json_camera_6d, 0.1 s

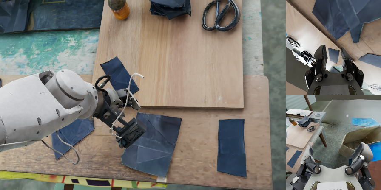R 511 -56 557, -8 -77 63, 96 -23 -15, 126. L -37 33 908, 54 13 83, -67 67 33, 45. Camera 885, -23 -35 -91
{"right": {"position": [0.511, -0.056, 0.557], "rotation": [-0.255, -0.598, -0.760, 0.963, -0.225, -0.146], "gripper": 0.126}, "left": {"position": [-0.037, 0.033, 0.908], "rotation": [0.515, 0.735, -0.442, -0.668, 0.667, 0.329], "gripper": 0.045}}

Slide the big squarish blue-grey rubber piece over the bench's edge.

{"right": {"position": [0.511, -0.056, 0.557], "rotation": [-0.255, -0.598, -0.760, 0.963, -0.225, -0.146], "gripper": 0.126}, "left": {"position": [-0.037, 0.040, 0.910], "rotation": [0.509, 0.740, -0.440, -0.662, 0.663, 0.349], "gripper": 0.045}}
